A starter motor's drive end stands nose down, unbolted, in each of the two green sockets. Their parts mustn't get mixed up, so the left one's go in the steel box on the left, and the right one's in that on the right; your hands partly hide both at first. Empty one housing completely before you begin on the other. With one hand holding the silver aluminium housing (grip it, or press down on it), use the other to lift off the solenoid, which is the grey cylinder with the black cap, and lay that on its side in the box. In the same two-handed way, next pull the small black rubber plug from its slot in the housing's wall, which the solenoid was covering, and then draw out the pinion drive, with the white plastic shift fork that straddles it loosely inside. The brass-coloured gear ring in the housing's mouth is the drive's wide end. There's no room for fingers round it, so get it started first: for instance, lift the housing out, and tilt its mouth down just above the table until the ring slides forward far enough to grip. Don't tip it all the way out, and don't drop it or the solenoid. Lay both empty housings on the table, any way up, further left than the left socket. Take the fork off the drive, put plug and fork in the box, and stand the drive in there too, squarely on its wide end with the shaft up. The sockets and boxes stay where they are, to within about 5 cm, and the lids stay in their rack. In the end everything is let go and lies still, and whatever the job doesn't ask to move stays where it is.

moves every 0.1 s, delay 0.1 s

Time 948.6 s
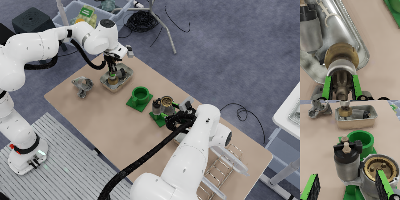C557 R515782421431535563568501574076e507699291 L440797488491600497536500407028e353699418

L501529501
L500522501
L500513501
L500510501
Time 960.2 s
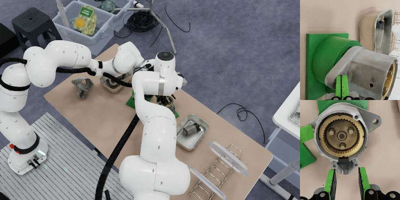C557 R508789433498600499555500417034e498709315 L509808451552565445544424453000e376719436

L500509500
R501499498 L500509500
L500509500
L500509500
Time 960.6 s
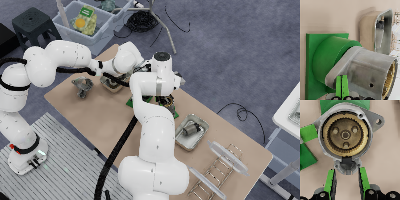C557 R507789434500600500556500417034e497709315 L509808451552565445544424453000e376719436

L500509500
L500509500
L500509500
L500509500
L500509500
R500508500 L500509500
R499516500 L500509500
R499521501 L500509500
R500519501 L500509500
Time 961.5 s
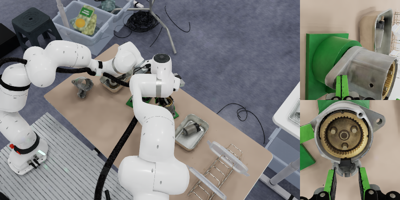C557 R507793433500600499556499417034e498709315 L509808451552565445544424453000e376719436

R500515501 L500509500
R500513501 L500509500
R501508501501500500466 L500509500
R501503501501500500466 L500509500
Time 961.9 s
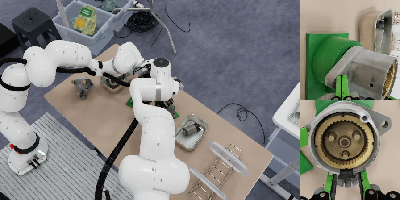C557 R506799433500600499556500417033e498710316 L509808451552565445544424453000e376719436

R501500500500500500468 L500509500
R500500500500500500478 L500509500
R500490500500500500480 L500509500
R500480501500500500480 L500509500
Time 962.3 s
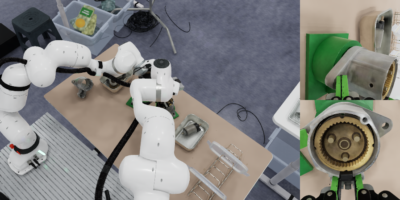C557 R507799433500600500556500417020e498709315 L509808451552565445544424453000e376719436

R500470499500500500480 L500509500
R501469498 L500509500
R510480486502497501490 L500509500
R519489475504494502490 L500509500
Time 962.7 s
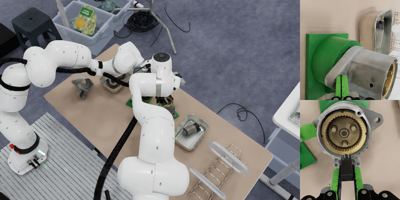C557 R507788433500600501556500417020e497707312 L509808451552565445544424453000e376719436

R532505457508491503490 L500509500
R537514448510489503490 L500509500
R538528445510489503490 L500509500
R535534450509489503490 L500509500
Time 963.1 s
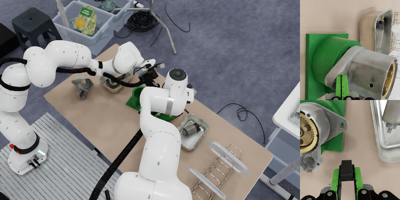C557 R521790415496599510567510426020e497698295 L509808451552565445544424453000e376719436

R528540461508491503490 L500509500
R525542467507492503490 L500509500
R513543481505495501490 L500509500
R506544492503498501490 L500509500
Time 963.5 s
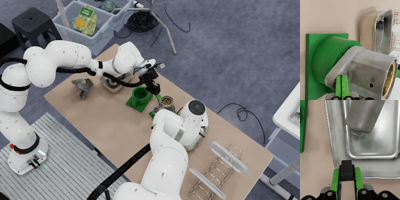C557 R533807399491598519575519437020e496696286 L509808451552565445544424453000e376719436

R499538501 L500509500
R500531502 L500509500
R501518502 L500509500
R500512501 L500509500
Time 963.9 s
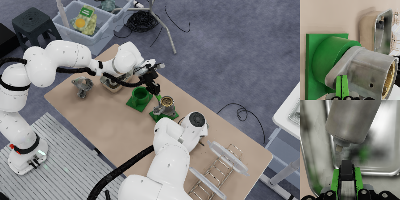C557 R534822397490597520576521438020e499697292 L509808451552565445544424453000e376719436

R500508501 L500509500
R500506501 L500509500
R500503501 L500509500
L500509500
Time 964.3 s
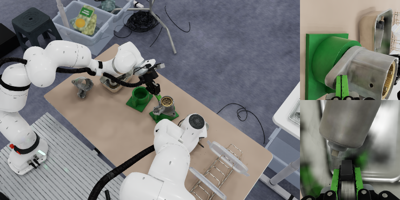C557 R534825397490597521576521438020e500698293 L509808451552565445544424453000e376719436

L500509500
L500509500
L500509500
L500509500
L500509500
L500509500
R500500500500500500514 L500509500
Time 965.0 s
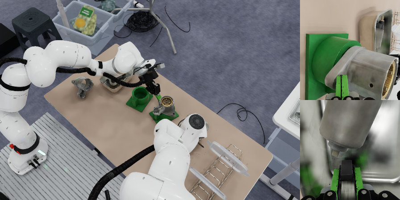C557 R534825398490597521576521438020e500698294 L509808451552565445544424453000e376719436

R499500500500500500508 L500509500
R499488500500500500508 L497502503
R500476500 L495494506
R501456500 L491481510
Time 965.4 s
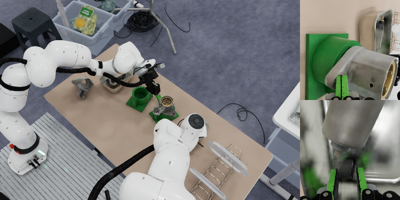C557 R533821399490597522576522439028e499697291 L509807452552565445545424452000e375718436

R501448499500499500500 L489470510
R502443511505491501500 L491472507498501498540
R503443522510484502500 L493481504495502495540
R505445533515478504540 L495486503493502492540
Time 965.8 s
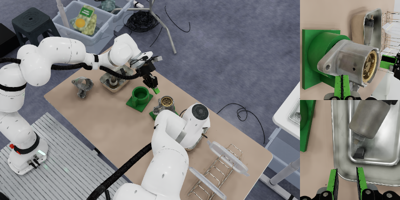C557 R533801402488596526581525447028e496695285 L505796455553563443543422453008e371715435

R505448536517474504540 L494486504492502491534
R502455536518472505540 L492485503492502491524
R501460534518472505540 L489486503492502491515
R500469530518473505540 L487486504493502491506
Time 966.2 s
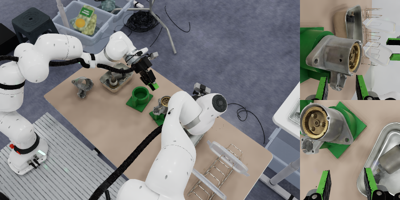C557 R534781417470586542592537489052e499696288 L502790457558549435531413462044e368715439

R500473528518473504533 L484486503493502490500
R498483525518472504525 L481485504492502491500
R498487524518472504516 L479486505492502491500
R497496520518473505507 L477486507492502491500
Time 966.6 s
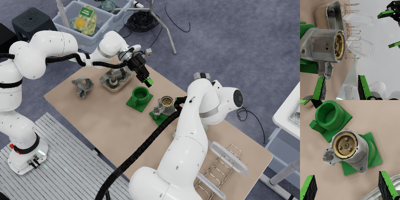C557 R533772429447571546584538537087e507702298 L495784459562533429517406471047e363714442

R496501518518473504500 L476487506492502491500
R494510514518472504500 L472488506493502491500
R494515513518472504500 L471487507493501491500
R494524510517473504500 L467487508492501491500
